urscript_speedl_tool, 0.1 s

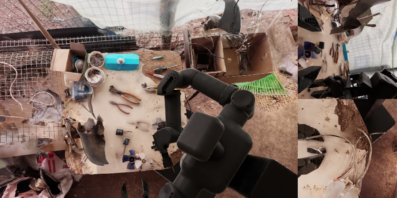R 56 1405 -54, 4 99 -13, -95 0 -31, 35. L -82 1221 -205, -18 22 96, 97 22 13, 86. Camera 1418, 0 99 17, 100 0 0

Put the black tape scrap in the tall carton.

speedl(in_tool([0.000, 0.000, 0.000, 0.00, 0.00, 0.00]), a=5) # right
rq_move(186) # right
speedl(in_tool([0.000, 0.000, 0.000, 0.00, 0.00, 0.00]), a=5) # left
rq_move(52) # left
